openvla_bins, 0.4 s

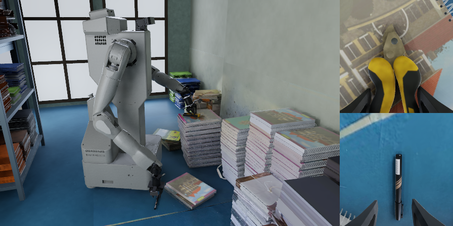R -86 543 1675, 0 94 34, -99 -4 13, 41. L 199 12 2067, 41 90 14, -34 30 -89, 55. Camera 1159, 0 -94 -34

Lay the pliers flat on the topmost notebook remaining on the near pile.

129 126 131 128 128 128 117 128 129 129 129 128 129 41
